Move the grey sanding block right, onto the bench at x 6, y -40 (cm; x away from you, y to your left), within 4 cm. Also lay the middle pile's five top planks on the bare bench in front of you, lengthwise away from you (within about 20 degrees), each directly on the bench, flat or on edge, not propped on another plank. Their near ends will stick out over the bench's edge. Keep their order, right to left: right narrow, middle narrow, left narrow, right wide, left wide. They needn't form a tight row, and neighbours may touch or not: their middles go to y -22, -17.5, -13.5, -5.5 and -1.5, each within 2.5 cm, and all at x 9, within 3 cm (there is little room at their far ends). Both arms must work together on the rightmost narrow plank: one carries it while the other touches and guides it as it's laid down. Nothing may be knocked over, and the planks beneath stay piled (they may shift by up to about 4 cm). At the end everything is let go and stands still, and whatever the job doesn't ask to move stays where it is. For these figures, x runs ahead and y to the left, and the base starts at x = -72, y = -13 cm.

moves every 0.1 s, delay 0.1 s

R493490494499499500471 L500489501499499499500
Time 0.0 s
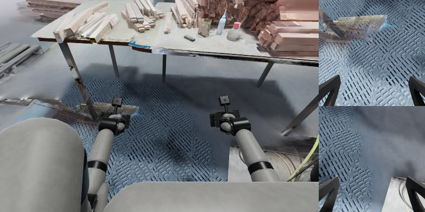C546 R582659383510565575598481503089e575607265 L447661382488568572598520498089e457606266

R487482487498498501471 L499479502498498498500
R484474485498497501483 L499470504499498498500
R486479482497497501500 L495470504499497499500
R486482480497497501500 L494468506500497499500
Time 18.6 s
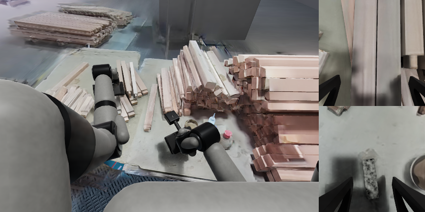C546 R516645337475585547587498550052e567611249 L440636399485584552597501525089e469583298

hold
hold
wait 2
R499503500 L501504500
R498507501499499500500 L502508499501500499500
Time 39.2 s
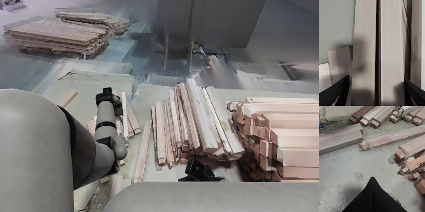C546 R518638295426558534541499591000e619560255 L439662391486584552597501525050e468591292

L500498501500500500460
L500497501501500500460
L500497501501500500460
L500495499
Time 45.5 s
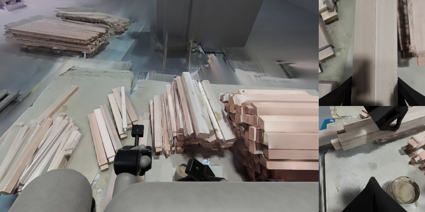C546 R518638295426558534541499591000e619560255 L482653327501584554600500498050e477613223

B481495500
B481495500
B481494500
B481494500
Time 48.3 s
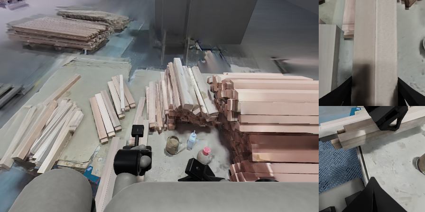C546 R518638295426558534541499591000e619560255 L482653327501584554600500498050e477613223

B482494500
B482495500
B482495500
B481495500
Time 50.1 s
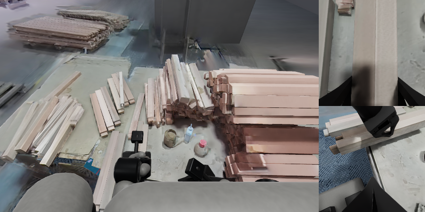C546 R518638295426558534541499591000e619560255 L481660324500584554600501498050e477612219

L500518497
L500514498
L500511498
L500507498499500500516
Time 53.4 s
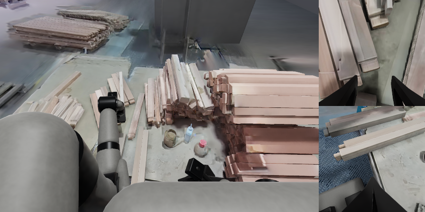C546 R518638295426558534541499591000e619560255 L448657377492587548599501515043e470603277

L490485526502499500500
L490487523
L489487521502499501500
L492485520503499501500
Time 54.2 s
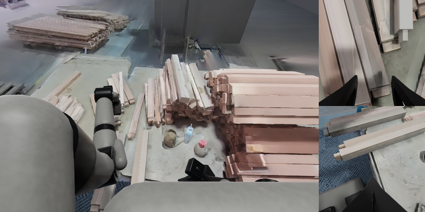C546 R518638295426558534541499591000e619560255 L442656387491587548598500518043e468594288

L494487514502499501500
L493487515
L496487513
L499487511
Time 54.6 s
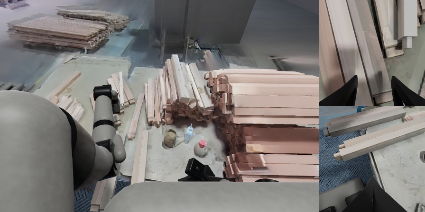C546 R518638295426558534541499591000e619560255 L440656389490587548598500519043e467592291

L499487509
L499489507
L499489507
L499489507
L499490506
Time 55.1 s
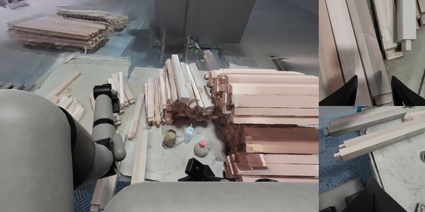C546 R518638295426558534541499591000e619560255 L440655390490587548598501519043e467591291

L499493504
L500497501
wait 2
B504499500
B509499500
B514499500
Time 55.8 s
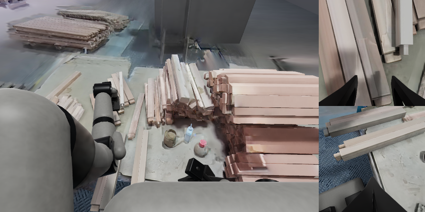C546 R518638295426558534541499591000e619560255 L440654391490586549598501519043e467590292

B518498500
B519498500
B519498500
B519498500
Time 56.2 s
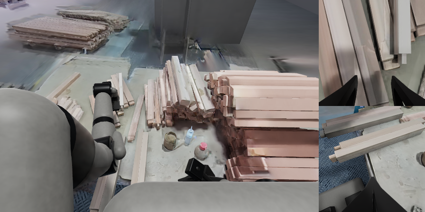C546 R518638295426558534541499591000e619560255 L440654391490586549598501519043e467590292

B519498500
B520498500
B520498500
B520498500
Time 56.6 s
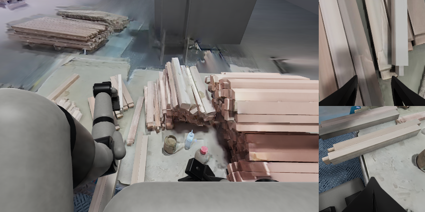C546 R518638295426558534541499591000e619560255 L440654391490586549598501519043e467590292

B519498500
B519498500
B519498500
B519498500
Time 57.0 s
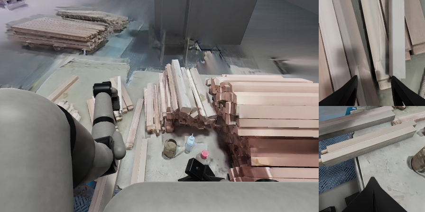C546 R518638295426558534541499591000e619560255 L440654391490586549598501519043e467590292

B519498500
B519498500
B519498500
B519498500
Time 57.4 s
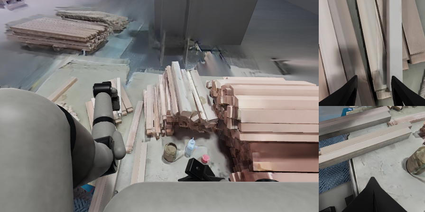C546 R518638295426558534541499591000e619560255 L440654391490586549598501519043e467590292

B520498500
B520498500
B520498500
B520498500
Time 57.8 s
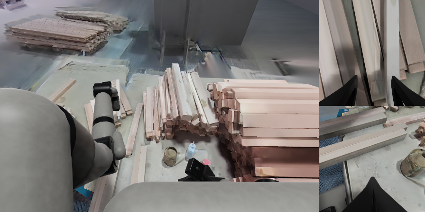C546 R518638295426558534541499591000e619560255 L440654391490586549598501519043e467590292

B519498500
B519498500
B519498500
B519498500
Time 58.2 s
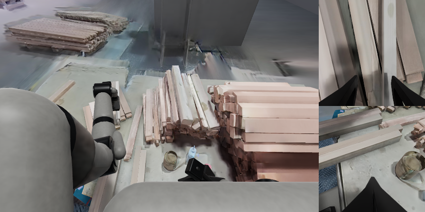C546 R518638295426558534541499591000e619560255 L440654391490586549598501519043e467590292

B519498500
B519498500
B519498500
B519498500
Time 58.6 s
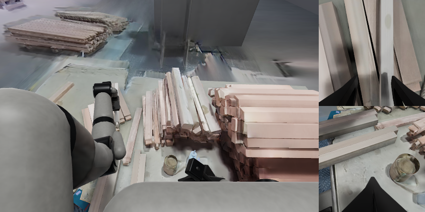C546 R518638295426558534541499591000e619560255 L440654391490586549598501519043e467590292

B520498500
B520498500
B520498500
B519498500
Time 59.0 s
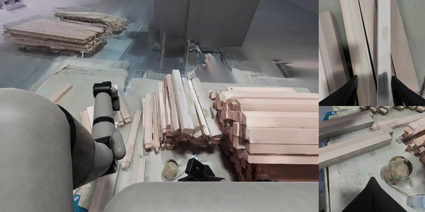C546 R518638295426558534541499591000e619560255 L440654391490586549598501519043e467590292

B519498500
B519498500
B519498500
B519498500
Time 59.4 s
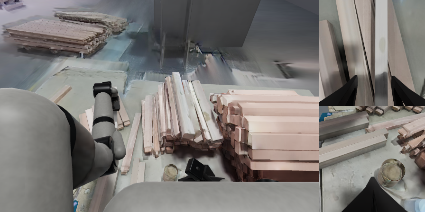C546 R518638295426558534541499591000e619560255 L440654391490586549598501519043e467590292

B519497500
B519497500
B519498500
B520498500
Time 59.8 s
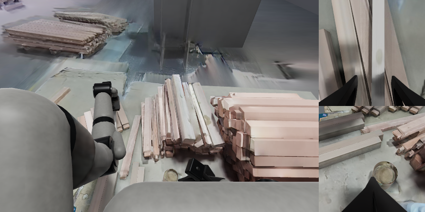C546 R518638295426558534541499591000e619560255 L440654391490586549598501519043e467590292

B520498500
B520498500
B515498500
B509498500
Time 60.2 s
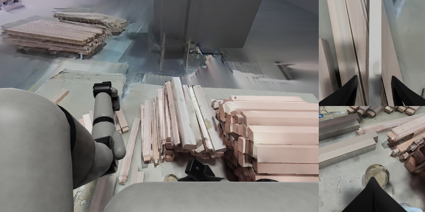C546 R518638295426558534541499591000e619560254 L440654391490586549598501519043e467590291

hold
hold
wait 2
L499505500
L499510501499499499500
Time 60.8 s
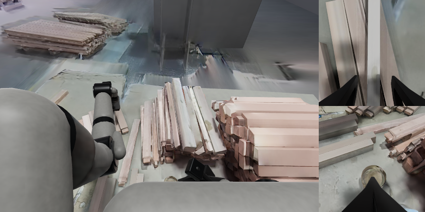C546 R518638295426558534541499591000e619560255 L440654392490586549598501519043e467590293

L499516501
L499516502
L500513503
L499511501
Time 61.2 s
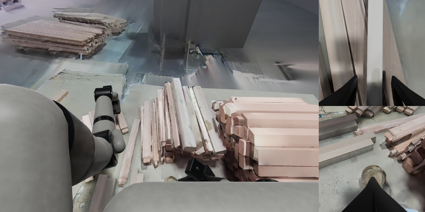C546 R518638295426558534541499591000e619560255 L439661391490587548598500520043e467587295

L499503502501500500460
L500498503501500500460
L499496502501500501470
L499496503501500501483
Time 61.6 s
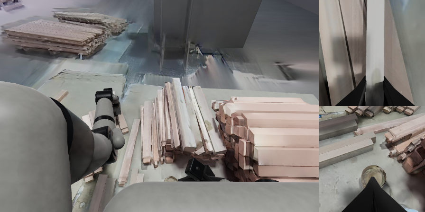C546 R518638295426558534541499591000e619560255 L439664391491587548598500520018e466586296

L500499501500500500482
L500499501500500500482
L499490502
L499484502
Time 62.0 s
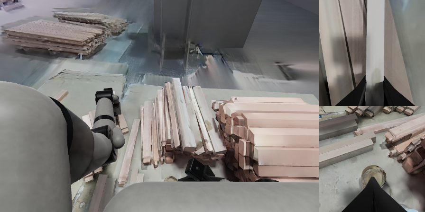C546 R518638295426558534541499591000e619560255 L439663391490587548598500520018e467586296

L500479500
L502485491
L504493477497501499490
L507496470498503499490
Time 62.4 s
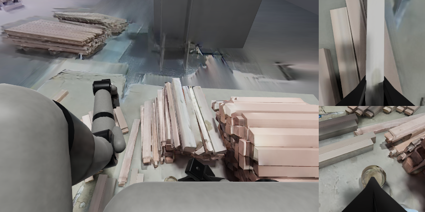C546 R518638295426558534541499591000e619560255 L439650394489586550598501520018e467589293

L507507459497503499490
L506517452496503499490
L507519451496504499490
L508517452496505499490
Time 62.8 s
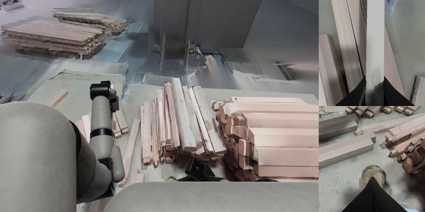C546 R518638295426558534541499591000e619560255 L442648380491586551599501515018e466601279

L510514454497505499490
L513514455497504499490
L518515457497504499490
L522515458497504499490
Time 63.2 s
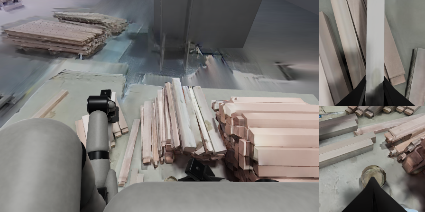C546 R518638295426558534541499591000e619560255 L445648368494585552599501510018e464608267

L525514461497504499490
L527514463497503499490
L529513466497503499490
L531513467497503499490
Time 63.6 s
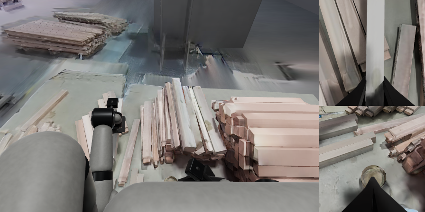C546 R518638295426558534541499591000e619560255 L457650356497585552600500504018e468612254

L532512469497502499490
L532512470497501499490
L532511471497502499490
L529510473497502499490e509501477
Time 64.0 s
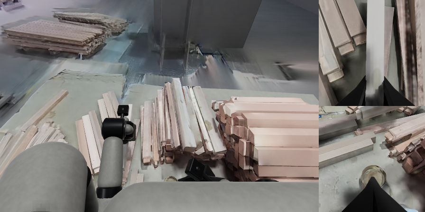C546 R518638295426558534541499591000e619560255 L467651348499586552600500501018e472614247

L520510478497501500490
L518509481
L516508482
L516507484498501499490
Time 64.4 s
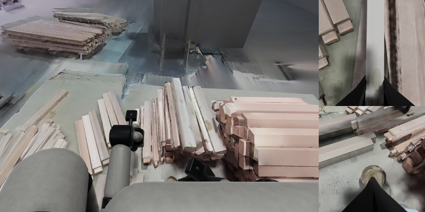C546 R518638295426558534541499591000e619560255 L475652343499586550600501500018e474614242

L513506486
L511506488
L508506489
L508506489
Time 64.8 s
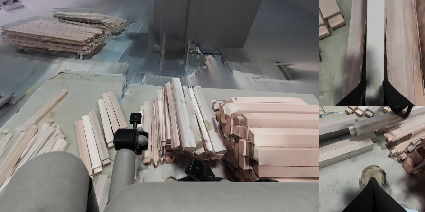C546 R518638295426558534541499591000e619560255 L479653340500587550600501499018e476615239

L508505489
L509505489499501499490
L510505489
L507506490e508499492
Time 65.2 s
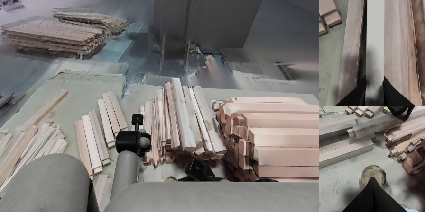C546 R518638295426558534541499591000e619560255 L481653339500586551600501499018e477615238

L504506491e507499493
L504506493
L506504493
L505505493
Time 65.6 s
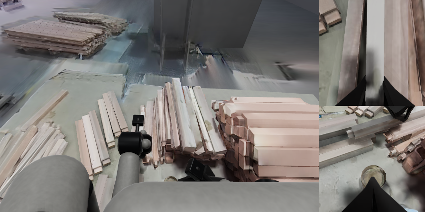C546 R518638295426558534541499591000e619560255 L481653338499586551600502499018e478615237

L505505493
L503504495
L503501497
L502501498
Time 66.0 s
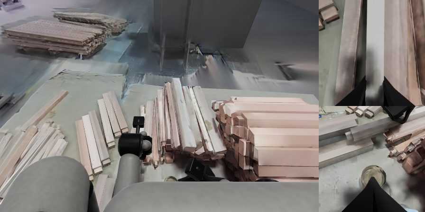C546 R518638295426558534541499591000e619560255 L482654337500587550600501499018e479615236

L502500498
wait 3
B496498500
B492497500
B487496500
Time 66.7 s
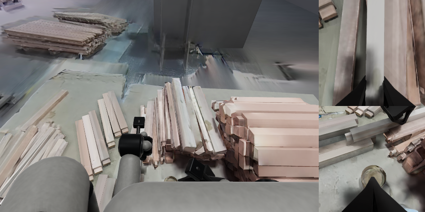C546 R518638295426558534541499591000e619560254 L482654336500587549600501498018e479614235

B483495500
B481495500
B481495500
B481495500
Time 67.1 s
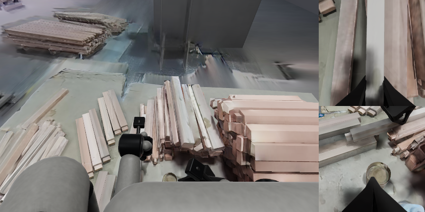C546 R518638295426558534541499591000e619560255 L482654336500587549600501498018e479614236

B481495500
B481495500
B481495500
B481495500
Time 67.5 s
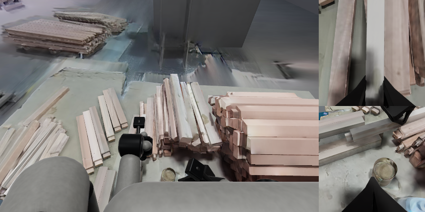C546 R518638295426558534541499591000e619560255 L482654336500587549600501498018e479614236

B481495501
B481495500
B481495500
B481495500
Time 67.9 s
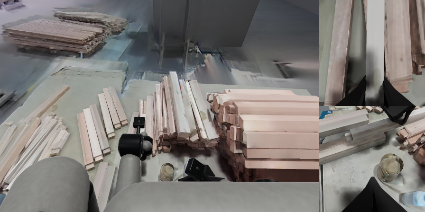C546 R518638295426558534541499591000e619560255 L482654336500587549600501498018e479614236

B481495500
B481495500
B481495500
B481495500
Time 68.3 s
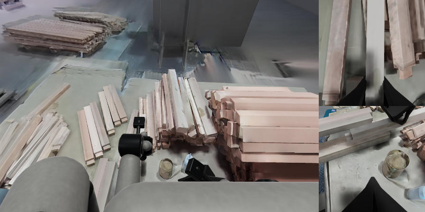C546 R518638295426558534541499591000e619560255 L482654336500587549600501498018e479614236

B481495500
B481495500
B481495500
B481495500
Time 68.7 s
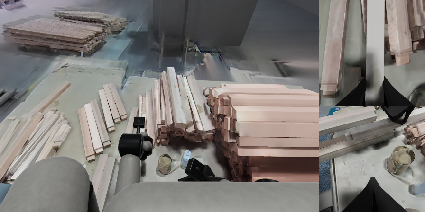C546 R518638295426558534541499591000e619560255 L482654336500587549600501498018e479614236

B481495500
B481495500
B481495500
B481495500
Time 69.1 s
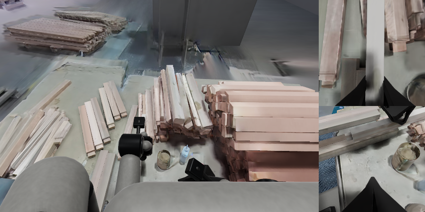C546 R518638295426558534541499591000e619560255 L482654336500587549600501498018e479614236

B481495500
B481495500
B481495500
B481495500
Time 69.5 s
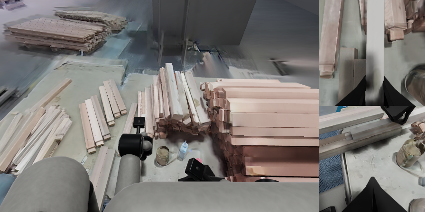C546 R518638295426558534541499591000e619560255 L482654336500587550600501498018e479614236

B481495500
B481495500
B481495500
B481495500
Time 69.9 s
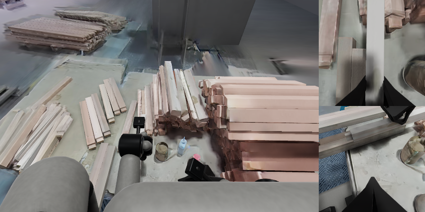C546 R518638295426558534541499591000e619560255 L482654336500587550600501498018e479614236

B481495500
B481495500
B481495500
B481495500
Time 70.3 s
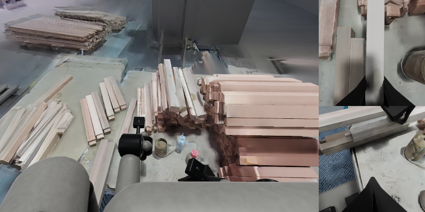C546 R518638295426558534541499591000e619560255 L482654336500587550600501499018e479614236

B481495500
B481495500
B481495500
B481495500
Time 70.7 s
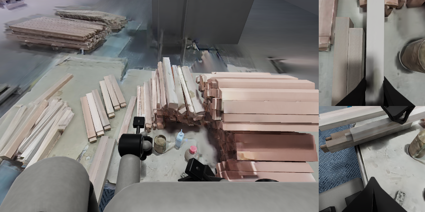C546 R518638295426558534541499591000e619560255 L482654336500587550600501499018e479614236

B481495500
B481495500
B481495500
B481495500
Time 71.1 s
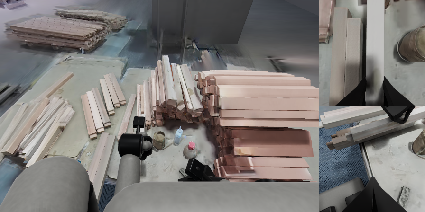C546 R518638295426558534541499591000e619560255 L482654337500587550600501499017e479614236

B481495500
B481495500
B481495500
B481495500
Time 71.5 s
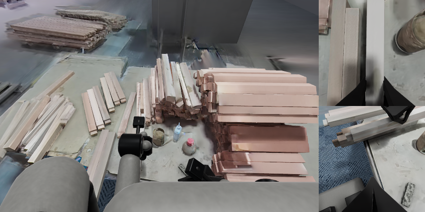C546 R518638295426558534541499591000e619560255 L482654336500587550600501498017e479614236

B481495500
B481495500
B481495500
B481495500
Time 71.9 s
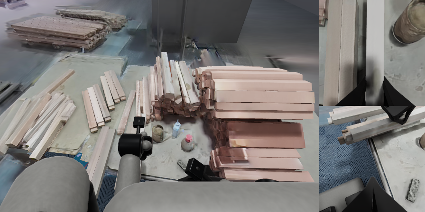C546 R518638295426558534541499591000e619560255 L482654336500587550600500498017e479614236

B481495500
B486496500
B491497500
hold
